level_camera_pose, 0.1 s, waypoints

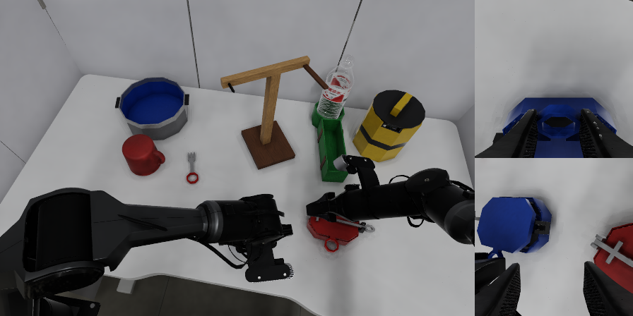R 173 590 246, -57 79 23, 82 52 24, 45. L 34 652 197, -1 99 16, -99 1 -14, 31. Camera 716, 0 85 53, 100 0 0
R543648311443579523582552524045 L509663299499599516401501486031

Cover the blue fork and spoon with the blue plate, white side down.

R543648311443579523582552524046 L509665299498599516401501486027
